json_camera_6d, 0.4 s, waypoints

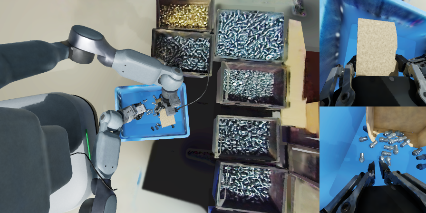R -88 14 1040, 45 -16 88, 45 89 -7, 14. L 27 41 971, -8 53 84, -95 22 -23, 79. Camera 1058, 0 -8 -100
{"right": {"position": [-0.088, 0.014, 1.040], "rotation": [0.770, -0.427, -0.475, 0.452, 0.890, -0.067], "gripper": 0.014}, "left": {"position": [0.027, 0.041, 0.971], "rotation": [0.308, 0.816, -0.490, -0.948, 0.220, -0.230], "gripper": 0.079}}

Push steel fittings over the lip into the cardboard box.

{"right": {"position": [-0.054, 0.026, 1.041], "rotation": [0.750, -0.385, -0.537, 0.410, 0.909, -0.079], "gripper": 0.014}, "left": {"position": [0.025, 0.041, 0.973], "rotation": [0.310, 0.817, -0.486, -0.947, 0.220, -0.234], "gripper": 0.076}}
